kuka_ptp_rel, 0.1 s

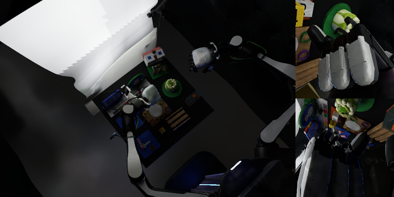R joints -14 -39 81 -99 56 28, 407 -290 161, -43 44 -79, -71 -70 0, 23, tips 40 96 67, 43 47 72, 23 74 5, 38 72 -9, 49 71 -26. L joints 16 -89 103 106 -54 7, 502 -5 70, -16 -1 -99, -5 -100 1, 36, tips 33 -103 75, 34 -41 77, 17 -76 7, 31 -76 -4, 42 -79 -24. Camera 215 248 1392, 21 -19 -96, -68 -74 0

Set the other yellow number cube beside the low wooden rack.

R: GRIP(28.3)
L: PTP_REL {A1 -0.16, A2 -1.06, A3 1.79, A4 0.57, A5 -0.78, A6 -0.64}
L: GRIP(40.6)
